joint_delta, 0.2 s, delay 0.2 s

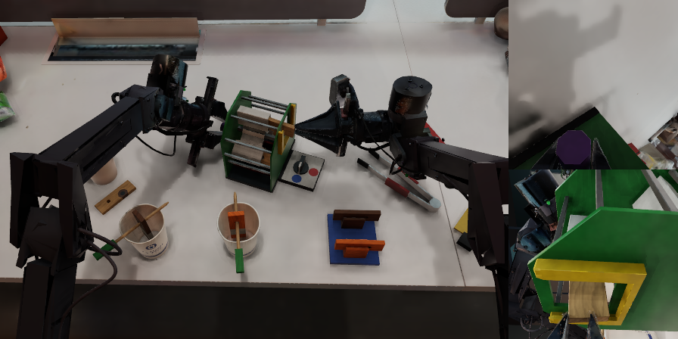R joints 10 140 97 38 -82 81, 501 -38 124, -3 100 -2, 4 -2 -100, 11. L joints -10 140 117 -32 28 -82, 572 103 41, 39 -57 -72, 75 -27 61, 18. Camera 8 8 711, 57 5 -82, 4 -100 -4

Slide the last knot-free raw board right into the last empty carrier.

R522521530512535522499 L500500500499500500487
